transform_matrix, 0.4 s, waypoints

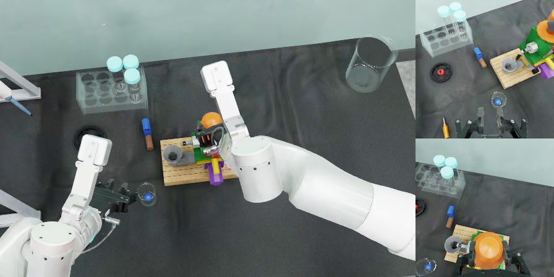R 546 9 199, 69 17 -70, 26 -97 2, 40. L 447 203 173, 66 -27 -71, -38 -92 -1, 19. Camera 86 69 1083, 44 -5 -90, -11 -99 0
right matrix: 0.675 0.260 0.691 0.546 0.195 -0.965 0.173 0.009 0.712 0.017 -0.702 0.199; gripper: 0.040
left matrix: 0.651 -0.381 0.657 0.447 -0.272 -0.925 -0.266 0.203 0.709 -0.006 -0.706 0.173; gripper: 0.019

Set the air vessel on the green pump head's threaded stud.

right matrix: 0.706 -0.031 0.707 0.545 -0.014 -0.999 -0.029 0.012 0.708 0.010 -0.706 0.197; gripper: 0.037
left matrix: 0.651 -0.381 0.657 0.447 -0.272 -0.925 -0.267 0.203 0.709 -0.005 -0.705 0.173
